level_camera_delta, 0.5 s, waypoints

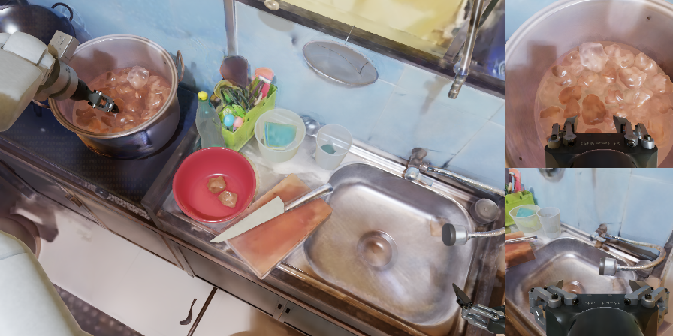R 437 821 162, -13 60 79, 99 0 16, 102. L -361 866 597, 18 93 32, 89 -1 -46, 58. Camera 1007, 0 90 44, 100 0 0

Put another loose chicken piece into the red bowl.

L501523511498499504501
